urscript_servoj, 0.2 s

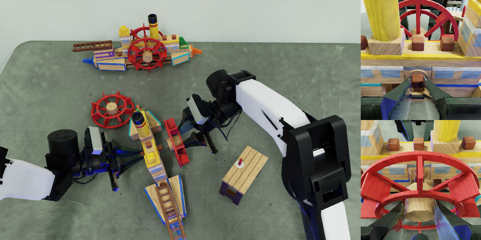R joints 22 134 113 -63 -53 -85, 390 -3 78, -27 75 -60, 95 32 -2, 31. L joints -9 110 37 45 59 25, 355 98 65, 32 -92 -25, -94 -33 3, 13. Camera 5 -8 708, 58 0 -81, 1 -100 0
servoj([0.3895, 2.3471, 1.9744, -1.1041, -0.9217, -1.4770]) # right
rq_move(164) # right
servoj([-0.1486, 1.9178, 0.6534, 0.7781, 1.0346, 0.4279]) # left
rq_move(218) # left

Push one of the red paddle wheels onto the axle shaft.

servoj([0.4033, 2.3402, 1.9573, -1.0735, -0.9138, -1.4566]) # right
rq_move(255) # right
servoj([-0.1482, 1.9205, 0.6534, 0.7925, 1.0483, 0.4309]) # left
rq_move(255) # left
